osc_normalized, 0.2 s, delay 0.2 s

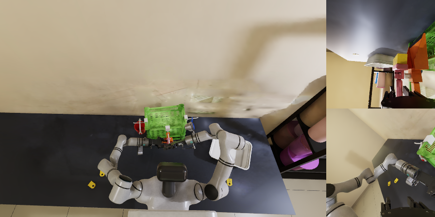R 261 13 371, -17 91 -39, 62 -21 -76, 48. L 357 20 203, 9 -96 -25, 99 12 -8, 27. Camera -126 14 1422, 54 2 -84, 3 -100 -1

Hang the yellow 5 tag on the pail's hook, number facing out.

[0.000, 0.000, 0.000, 0.000, 0.000, 0.000, -0.50, -0.020, 0.148, 0.191, 0.003, 0.001, 0.007, -0.24]
